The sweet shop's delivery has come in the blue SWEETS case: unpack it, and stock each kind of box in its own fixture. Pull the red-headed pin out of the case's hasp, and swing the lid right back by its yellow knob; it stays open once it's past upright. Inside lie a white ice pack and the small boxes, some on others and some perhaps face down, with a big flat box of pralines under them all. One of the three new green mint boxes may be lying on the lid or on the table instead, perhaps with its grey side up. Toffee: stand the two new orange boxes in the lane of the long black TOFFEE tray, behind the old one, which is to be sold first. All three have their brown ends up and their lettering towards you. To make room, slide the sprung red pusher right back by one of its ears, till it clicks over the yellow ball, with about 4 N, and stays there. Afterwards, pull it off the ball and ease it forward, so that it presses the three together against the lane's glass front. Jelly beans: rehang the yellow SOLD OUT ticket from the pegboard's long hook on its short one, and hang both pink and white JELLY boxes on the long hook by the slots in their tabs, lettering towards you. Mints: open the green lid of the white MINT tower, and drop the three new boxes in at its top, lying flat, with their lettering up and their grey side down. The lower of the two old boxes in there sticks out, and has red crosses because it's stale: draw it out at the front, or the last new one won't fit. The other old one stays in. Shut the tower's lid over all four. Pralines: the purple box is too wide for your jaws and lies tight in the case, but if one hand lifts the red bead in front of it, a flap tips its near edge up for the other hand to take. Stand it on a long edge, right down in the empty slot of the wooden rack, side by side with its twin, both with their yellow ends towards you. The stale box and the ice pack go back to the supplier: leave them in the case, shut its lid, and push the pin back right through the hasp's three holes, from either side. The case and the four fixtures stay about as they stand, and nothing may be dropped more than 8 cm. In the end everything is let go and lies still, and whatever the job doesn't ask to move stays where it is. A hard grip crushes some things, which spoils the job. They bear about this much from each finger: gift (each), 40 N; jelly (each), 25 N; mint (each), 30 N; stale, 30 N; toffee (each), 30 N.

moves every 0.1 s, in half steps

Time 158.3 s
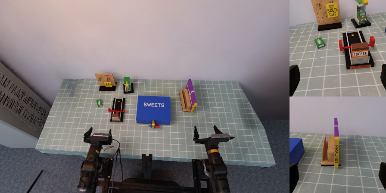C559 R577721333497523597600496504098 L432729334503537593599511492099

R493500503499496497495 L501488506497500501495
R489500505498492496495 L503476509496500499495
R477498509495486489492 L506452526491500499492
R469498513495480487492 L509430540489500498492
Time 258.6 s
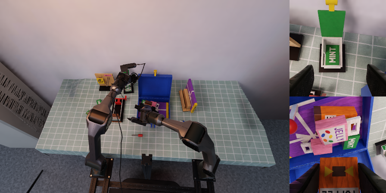C559 R498739373503578562404484524044 L467725417500583555599493511063

R503510485510476475500 L527504422481496485500
R501510484510476475500 L530504414480494484500
R503508488506482480500 L522504435486496488500
R503508488506482480500 L524504434486496488500
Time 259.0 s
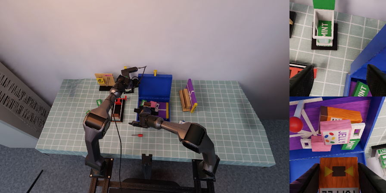C559 R497739371503575566401493513044 L472724405505587548598487513063

R503510485507480478500 L525504428484496489500
R505512482510476475500 L529502416480494486500
R506510487507482478500 L522502435484494489500
R505510486507480478500 L521504434485494487500
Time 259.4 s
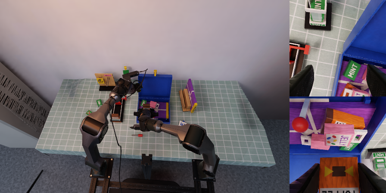C559 R497739369503571570400501503044 L477723394510590541597482515063

R504510483507480478500 L523504428483496486500
R505512482510476475500 L529504416479496485500
R506510485507482478500 L524504434484496489500
R504510483507482478500 L524504434484494489500
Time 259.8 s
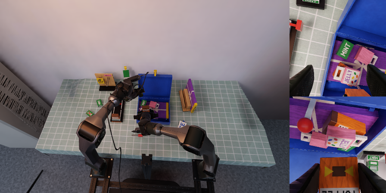C559 R497740367502568573401510494044 L481722383517593534595476518063

R504510481507480478500 L524504427482494488500
R507512478510478475500 L528504417480494486500
R507512483509482480500 L522504433484496489500
R507510486508484481500 L521504441485496490500
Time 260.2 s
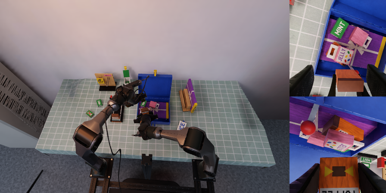C559 R496741364500565576403519484044 L485722373523594527593471521063

R507510486507486483500 L516506448487496491500
R509510487507488483500 L515506450487496494500
R509510487506490485500 L513506456489496495500
R510508490505490486500 L509506462489496495500
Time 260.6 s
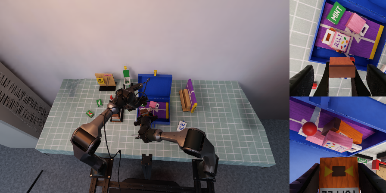C559 R496742362499563578406525478044 L488721366526594523592468523063

R510508492503492488500 L506506470491496496500
R510508492503494488500 L504506473492496497500
R508508491505494489500 L504506476492498497500
R508508491503494488500 L504506476492498497500
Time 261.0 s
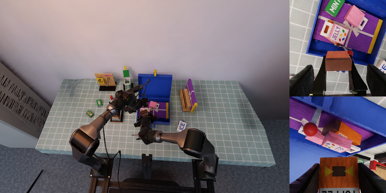C559 R496742361498562579407528476044 L489721363528594521591467525063

R510508492502494489500 L504508476492498497500
R512508493502496489500 L503508478494498498500
R511508495504496491500 L499508484496496499500
R509506497503498492500 L498508489
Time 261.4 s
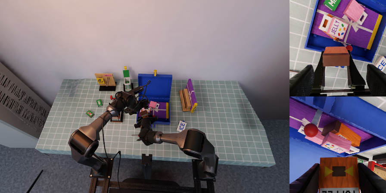C559 R496742360498561579408530474044 L490721360530594519591466525063

R511506498502498494500 L497508493
R511506498500500493500 L498508496
R511506498500500493500 L497506498
R508504498 L497506498
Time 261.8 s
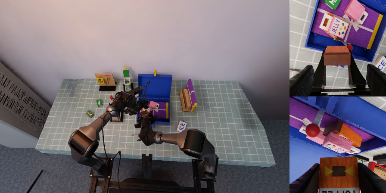C559 R496742360498560580408531474044 L490721360530594519590466526063

R506506499 L497506498
R503504499 L498504499
hold
hold
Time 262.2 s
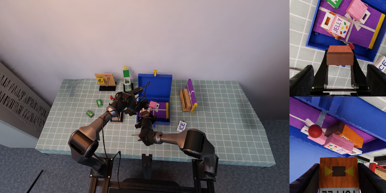C559 R497742360499560580409533474044 L490722359529594518590467527063

hold
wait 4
L503506502
L505514503
L510532507
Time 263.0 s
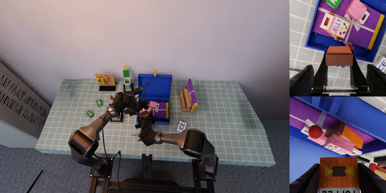C559 R497743360499561580409533474044 L490722359530594519590466527063

L515548510
L518560512
L520564514
L518556510
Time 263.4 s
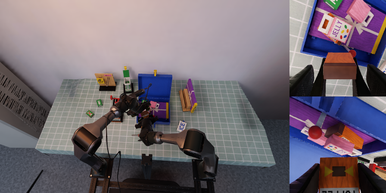C559 R497743360499561580409533474044 L493730361529594519590466528063

L516546509
L511532505
L508524503
L504516501
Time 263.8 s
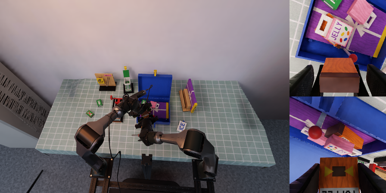C559 R497743360499561580409533474044 L494735362529594519590466528063

L503512499
L503510499
L501510498
L501510498497504501495
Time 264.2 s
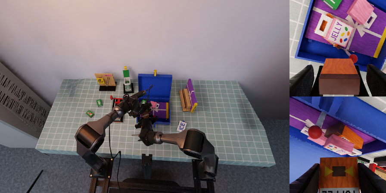C559 R497743360499561580409533474044 L494735362529594519590466528062

L501506498497504501495
L501504498497502501492
L500502500499500502492
L499500502500500500492
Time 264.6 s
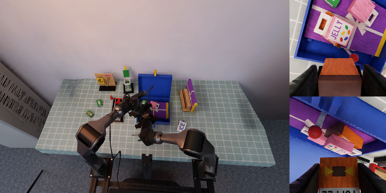C559 R497743360499561580409533474044 L495736362530594518590467527052

L499498502500500500492
L499498502500500500492
L499498502500500500492
L499498502500500500492
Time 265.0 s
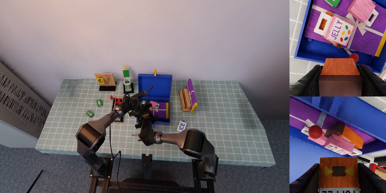C559 R497743360499560580409533474044 L495736362530594518590467527044

L500498500500500500493
L500498500500500500495
L500498500500500500495
L499498502500500500506
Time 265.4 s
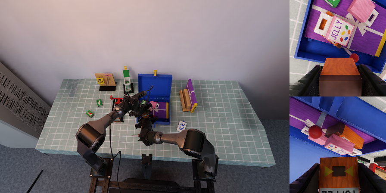C559 R497743360499560580409533474044 L495736362530594518590467527043

hold
R500502500500498500515
R500502500500498500515
R501502498500500500509
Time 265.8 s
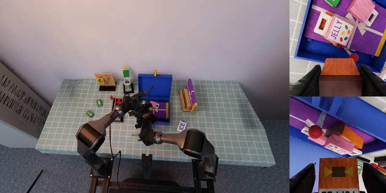C559 R497743360499560580409533474057 L495736362529594517590467527043

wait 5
R500496493
R500492486
R503482475
R507474468
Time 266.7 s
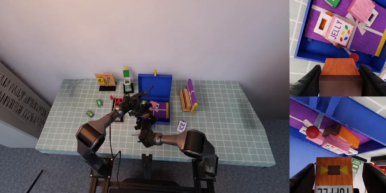C559 R496742358498560580410533473057 L495736362529594517590467527043

R509470470
R508472474
R507478478
R510480482
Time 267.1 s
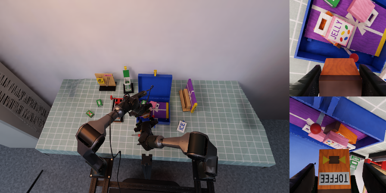C559 R496739354498560580409533473057 L495736362529594517590467527043

R509482484
R510482485
R509482484
R509484487
